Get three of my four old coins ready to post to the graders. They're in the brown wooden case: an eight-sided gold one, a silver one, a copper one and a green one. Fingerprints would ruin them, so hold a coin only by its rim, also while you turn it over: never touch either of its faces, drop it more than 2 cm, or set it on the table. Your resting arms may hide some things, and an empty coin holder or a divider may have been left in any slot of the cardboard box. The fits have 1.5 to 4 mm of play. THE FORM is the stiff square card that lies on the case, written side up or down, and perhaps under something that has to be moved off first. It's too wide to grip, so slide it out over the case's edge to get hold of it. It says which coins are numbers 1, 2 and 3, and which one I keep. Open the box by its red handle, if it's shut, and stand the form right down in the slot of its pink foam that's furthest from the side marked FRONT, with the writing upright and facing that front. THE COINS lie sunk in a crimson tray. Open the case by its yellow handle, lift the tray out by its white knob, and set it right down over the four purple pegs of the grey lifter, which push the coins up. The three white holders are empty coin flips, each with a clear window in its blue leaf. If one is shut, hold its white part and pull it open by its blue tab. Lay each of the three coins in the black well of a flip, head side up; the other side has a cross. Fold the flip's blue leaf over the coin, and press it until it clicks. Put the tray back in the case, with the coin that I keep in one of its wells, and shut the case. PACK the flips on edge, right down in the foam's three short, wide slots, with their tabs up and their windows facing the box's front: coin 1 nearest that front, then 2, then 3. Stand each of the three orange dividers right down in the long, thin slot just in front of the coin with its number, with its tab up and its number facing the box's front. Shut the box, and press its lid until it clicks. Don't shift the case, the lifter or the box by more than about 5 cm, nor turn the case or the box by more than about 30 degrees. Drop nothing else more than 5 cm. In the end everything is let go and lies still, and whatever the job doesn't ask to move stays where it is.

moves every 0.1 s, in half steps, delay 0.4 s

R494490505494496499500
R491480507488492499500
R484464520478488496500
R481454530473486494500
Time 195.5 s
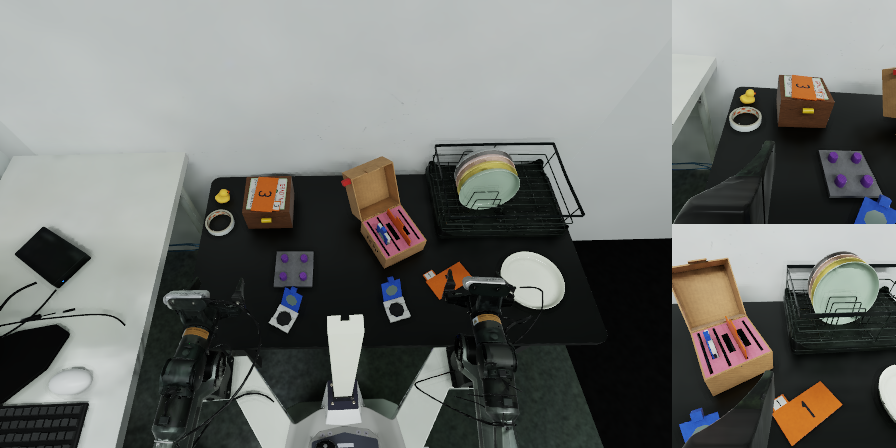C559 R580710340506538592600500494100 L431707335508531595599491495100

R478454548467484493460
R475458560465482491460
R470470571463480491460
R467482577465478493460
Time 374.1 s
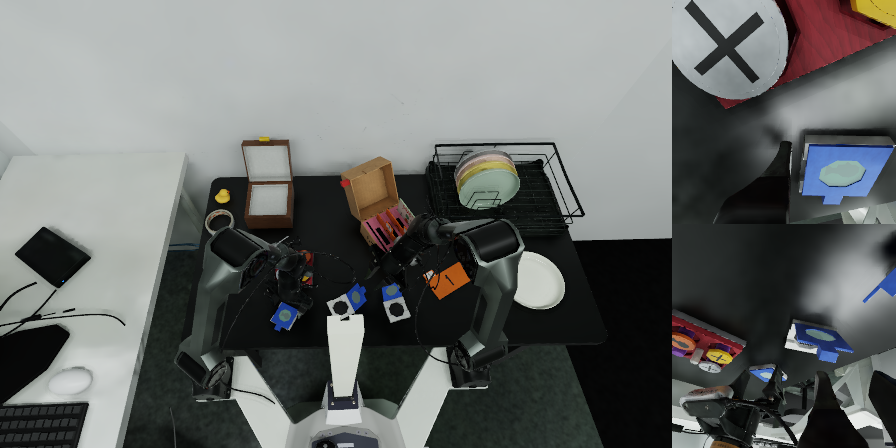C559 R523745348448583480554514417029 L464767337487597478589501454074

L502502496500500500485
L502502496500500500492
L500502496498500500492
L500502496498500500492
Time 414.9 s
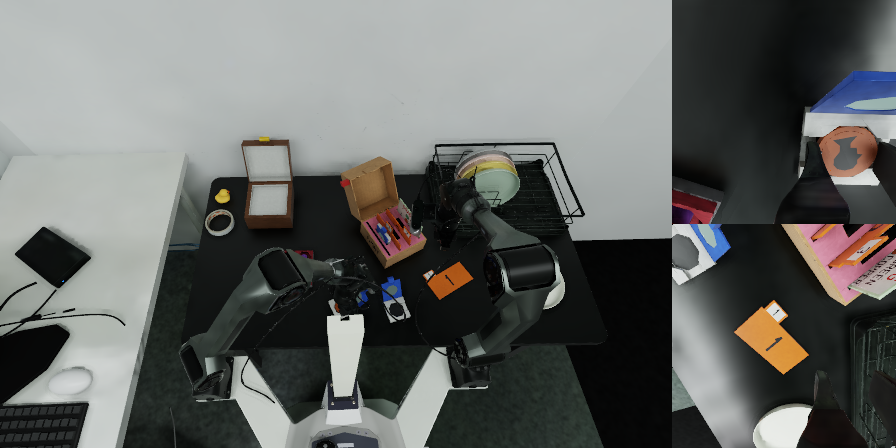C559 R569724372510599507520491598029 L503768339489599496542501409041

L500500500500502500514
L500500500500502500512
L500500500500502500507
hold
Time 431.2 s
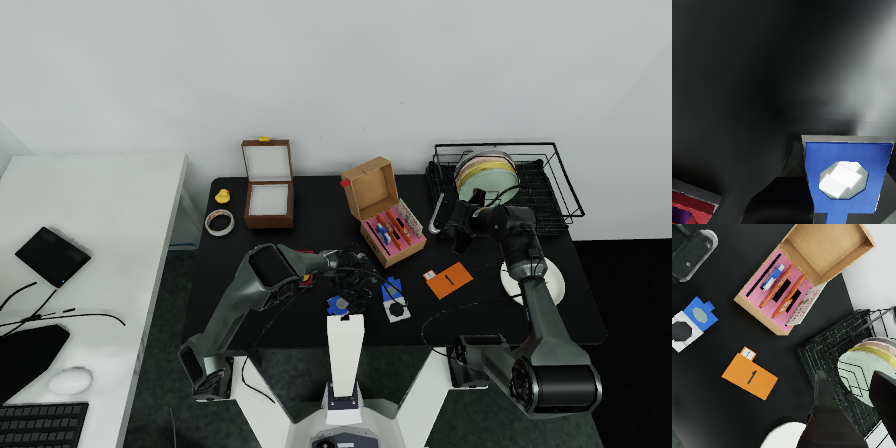C559 R562686361482584551536457583029 L508762342503600491554491417062

R461496490506482503500 L534428517480468482490
R466508501504486502500 L538420519476462478490
R475520510502492502500 L538416521474458478490
R487518511 L538414521472458478490
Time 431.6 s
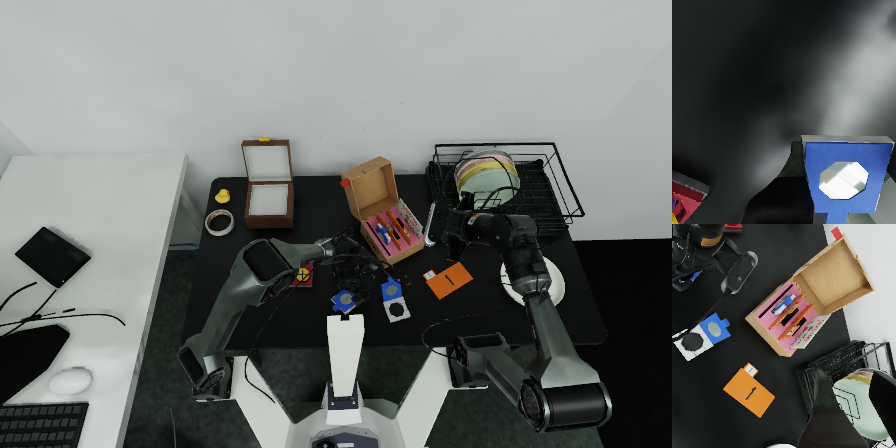C559 R555682356473581552525454585029 L510757344510598483565481427062

R495512509 L540412520472458478490
R498508504 L540414520474458478490
R498506502 L540416520474458478490
R498506502 L538416521472460478490
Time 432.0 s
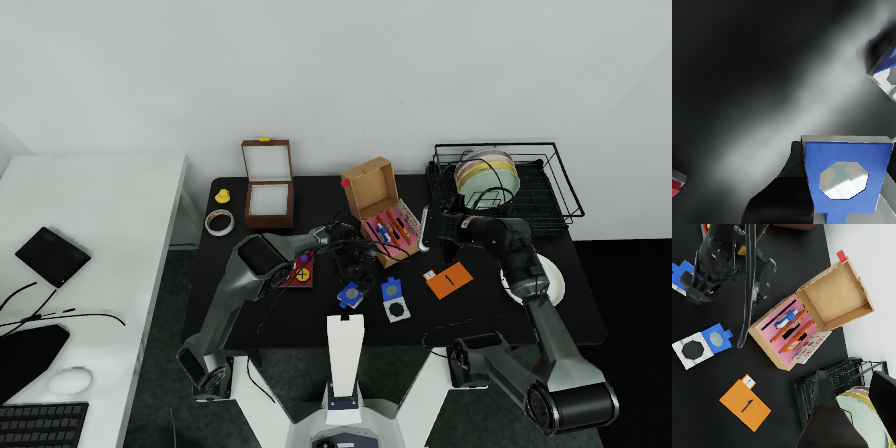C559 R550683356469579553521452585029 L514750346522594473577467446062

R498506504 L540412520472460476490
R498506504 L538412523472460476490
R500504502 L538414523474460476490
L538412523474460476490
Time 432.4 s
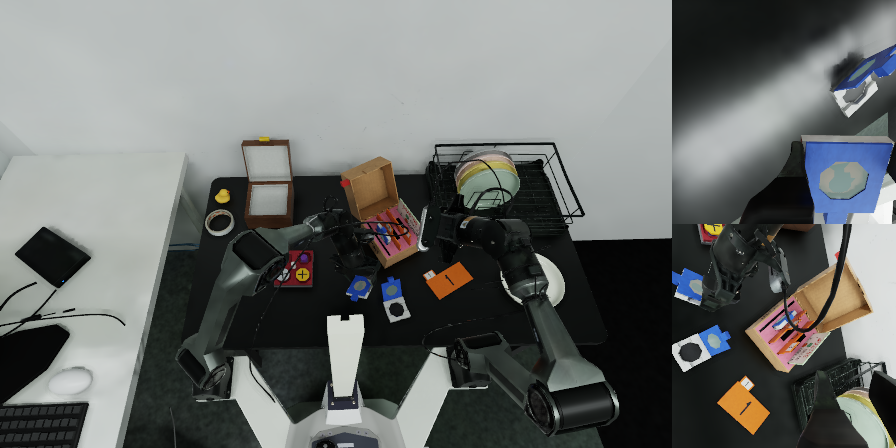C559 R550683356468579553521451585029 L519743349536587467584455470062

L540410522474460476490
L540406524474460476490
L541404526474460476490
L539400527476462474490
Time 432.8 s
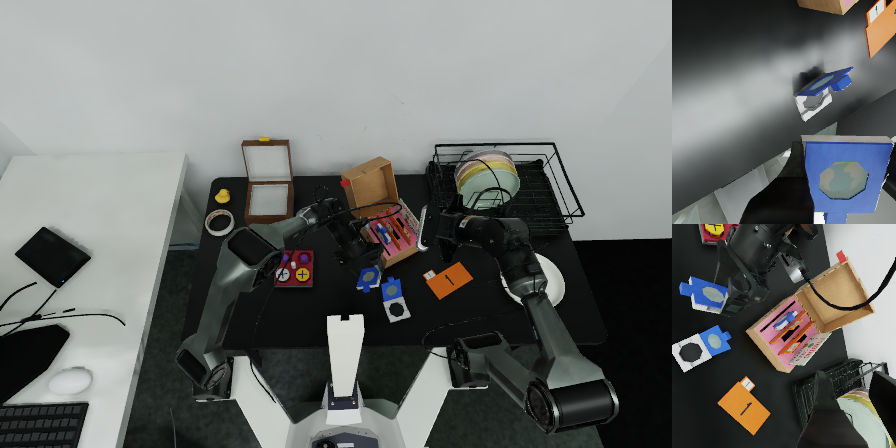C559 R550683357468579552520452585029 L523736353550579465584446498061

L539398527476462474490
L541396528478460474490
L541396532478460474490
L541398532478458474490
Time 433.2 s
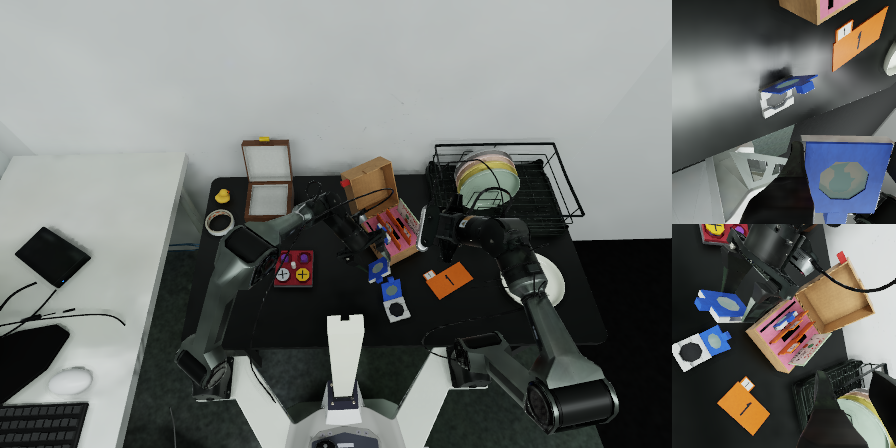C559 R550683357468579552520452585029 L528729356563570466577442526061

L541398530478460474490
L539398531478458474490
L537402529478462476490
L526416522486472479490
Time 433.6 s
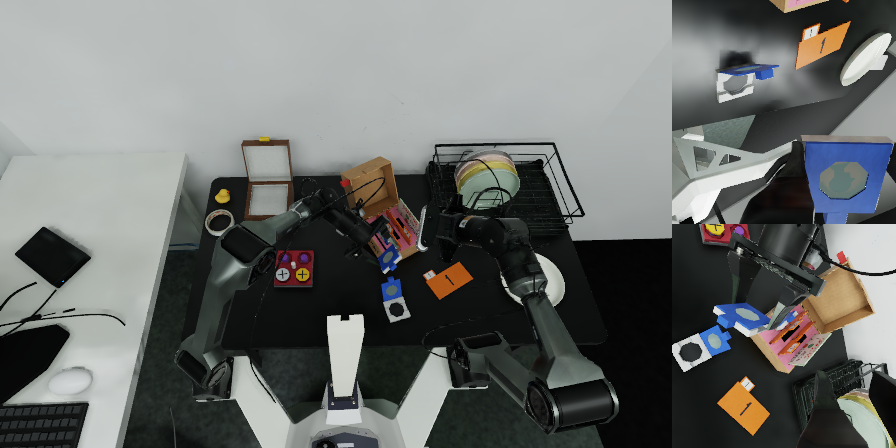C559 R550683357468579552520452585029 L534721359575560472564442550061

L524420516488478481490
L523420512490480481490
L525420510490480483490
L523424508492484483490
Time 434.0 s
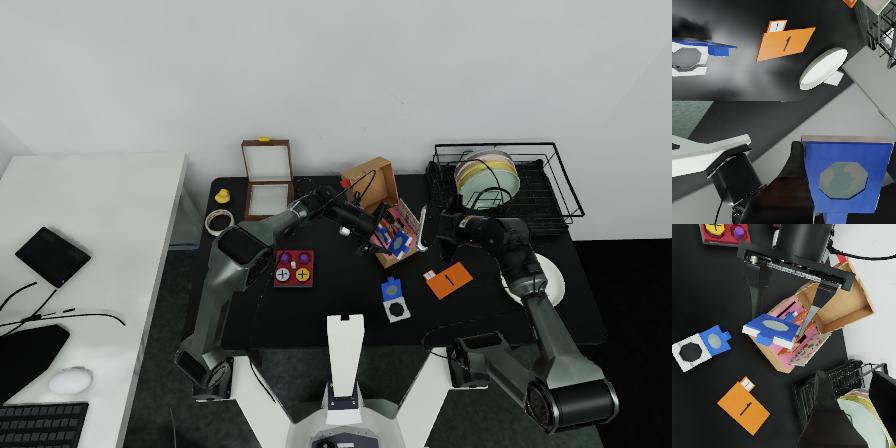C559 R550683357468579552520452585029 L539714365584551483547446570061

L516430503497490484490
L514432503499490484490
L514432505499490484490
L516430505497490484490
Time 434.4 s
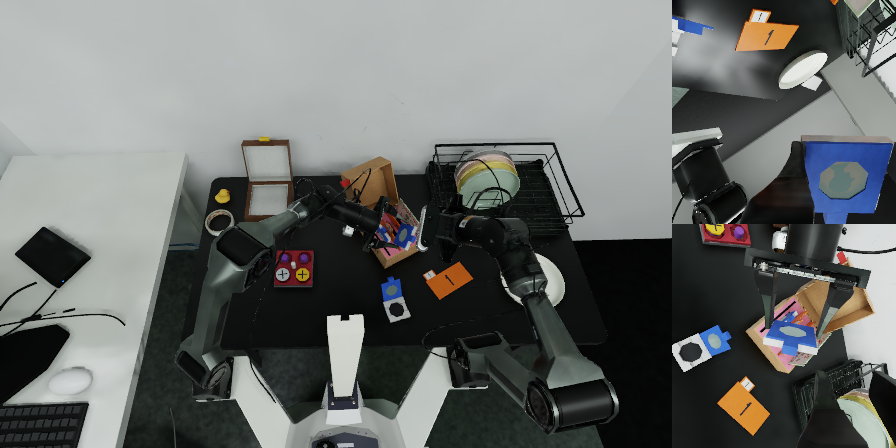C559 R550683357468579552520452585029 L541711367587548490536450579061

L516430505497490484490
L514430503499492486490
L510432499501496486490
L508436497503498486490
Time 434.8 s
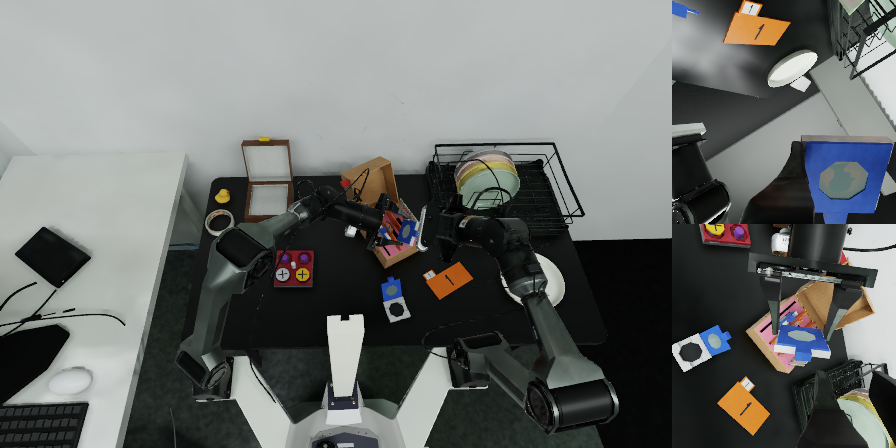C559 R550683357468579552520452585029 L543709368589545493531452582061

L508438497505500488490
L508440497505500488490
L506440497505500488490
L506450497505502489490
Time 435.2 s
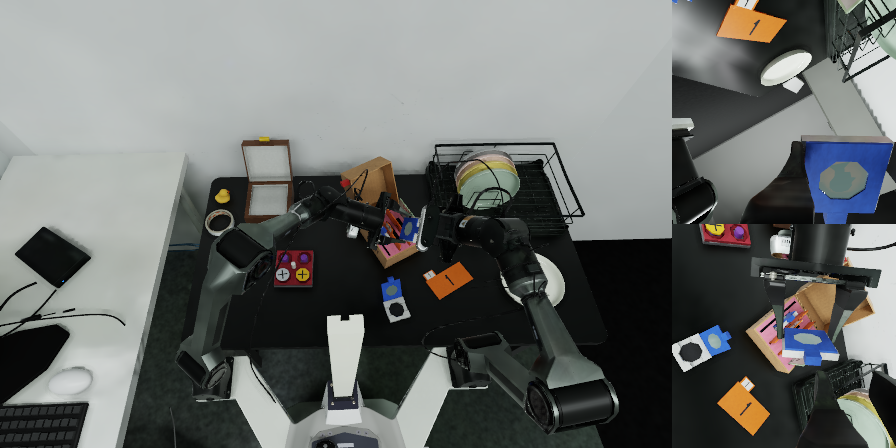C559 R550683357468579552520452585029 L544708369590544496527454585061

L506466495503502494490
L504482496
L502494496
hold
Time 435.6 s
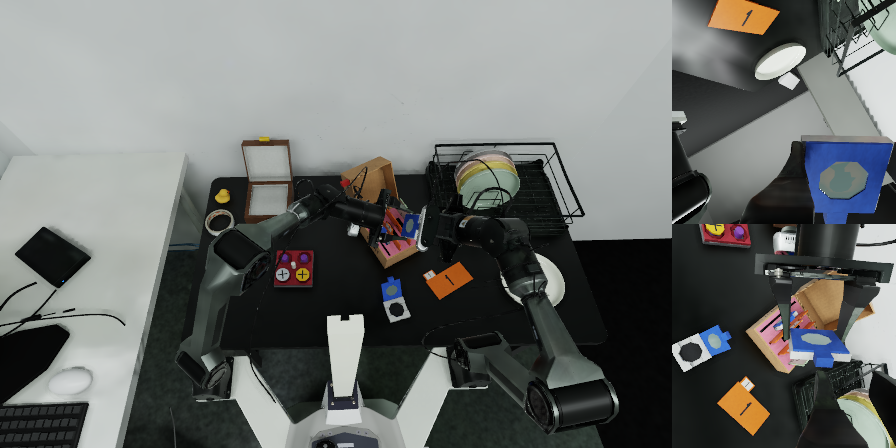C559 R550683357468579552520452585029 L544703369591541497524452584061

hold
hold
hold
R497508506
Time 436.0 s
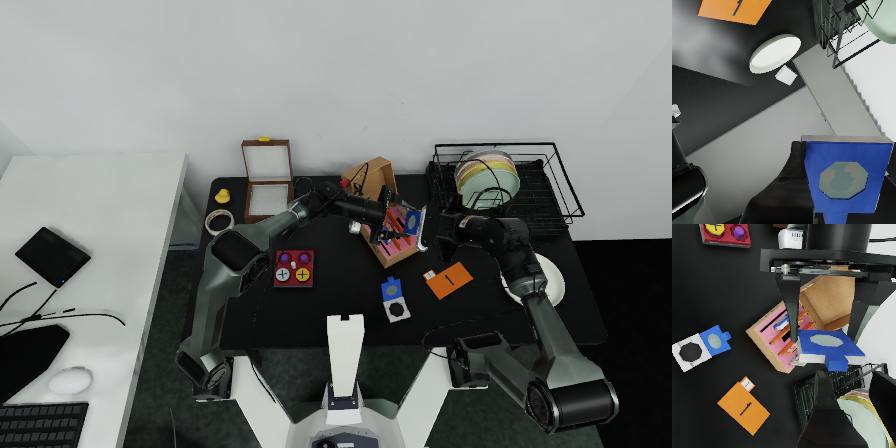C559 R550683357468579552520452585029 L545700369592540497524451584061

R495514512
R493520517500502498500
R492516519
R492512519
R495510516
